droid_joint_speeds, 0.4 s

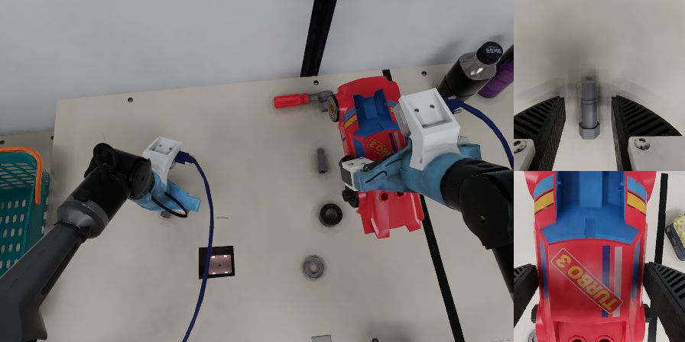R joints 2 76 -69 4 54 -7, 354 -259 208, 54 8 -84, 14 -99 0, 95. L joints -27 114 -83 1 58 -1, 371 120 21, 8 -3 -100, -41 -91 -1, 40. Camera 169 -44 723, 33 -3 -94, -11 -99 -1

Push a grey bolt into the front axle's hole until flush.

[0.05, -0.05, 0.16, 0.32, -0.08, -0.55, 0.44, -0.01, -0.45, 0.64, 0.03, -0.83, -0.03, 0.58]
